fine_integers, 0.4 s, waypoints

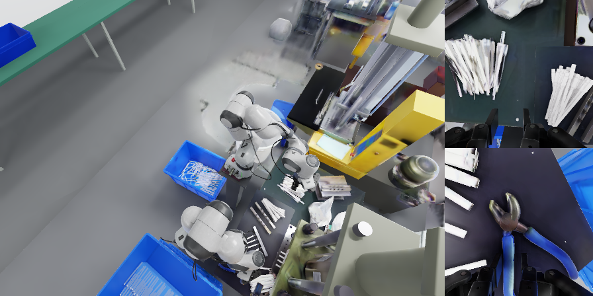R 258 -309 85, -18 -17 -97, -57 -79 25, 26. L 350 252 290, 3 1 -100, 0 -100 -1, 33. Camera 191 -369 1555, -26 43 -87, 86 51 0
25759,-30874,8538,27682,-9008,-1805,2603,34958,25176,28997,-31350,-75,-503,3315

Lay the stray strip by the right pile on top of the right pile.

26874,-28745,11780,27174,-11316,-2028,2642,34956,25181,29016,-31358,-82,-500,3263
